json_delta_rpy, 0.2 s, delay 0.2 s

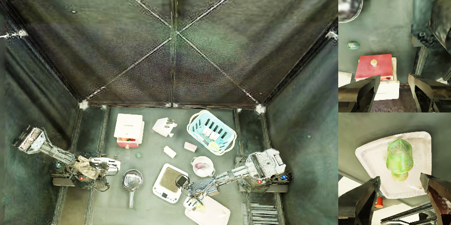R -154 -146 84, -19 -15 -97, 73 -68 -4, 62. L 46 318 165, 50 4 -86, 5 100 7, 46. Camera -210 6 1259, 43 1 -90, 3 -100 0

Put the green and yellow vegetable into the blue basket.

{"right": {"position": {"x": -1.8, "y": -1.8, "z": -14.1}}}
